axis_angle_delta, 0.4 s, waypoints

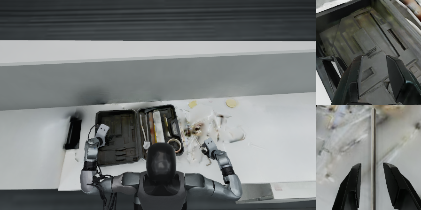R 228 -271 40, 48 28 -83, 46 -89 -3, 29. L 269 298 147, 64 -32 -69, -43 -90 1, 31. Camera -117 32 1144, 51 0 -86, 2 -100 2

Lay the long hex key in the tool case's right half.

right position: -0.3 -1.1 -1.3; rotation: -0.74 0.16 -0.66 2.1; gripper: 2.8
left position: 0.0 0.0 0.0; rotation: -0.55 0.01 -0.84 0.1; gripper: 3.0
